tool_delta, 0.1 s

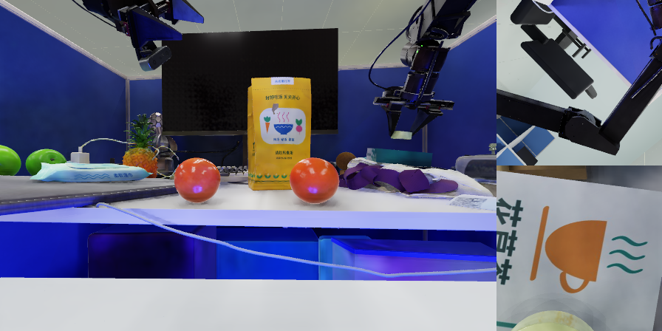R 390 -79 573, -2 86 51, 98 11 -15, 43. L -110 -255 412, 94 34 -6, 30 -71 63, 87. Camera 66, 0 1 100, 100 1 0

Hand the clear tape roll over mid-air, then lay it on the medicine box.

R499498524501499502457 L497501500499499500501
